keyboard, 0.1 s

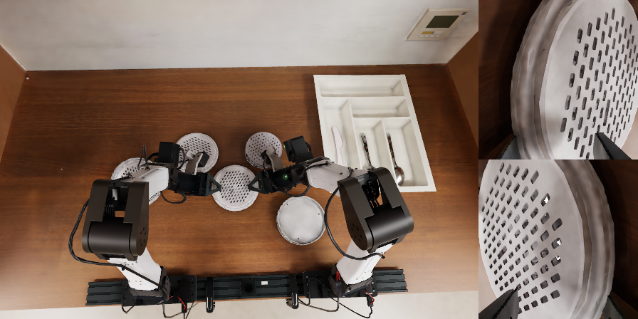R 70 901 256, -73 68 -5, 64 72 27, 47. L -63 903 252, 73 68 5, 67 -72 -19, 41. Camera 931, 2 93 36, 100 -2 0

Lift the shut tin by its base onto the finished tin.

R> a1 s1 x1 L> d1 s1
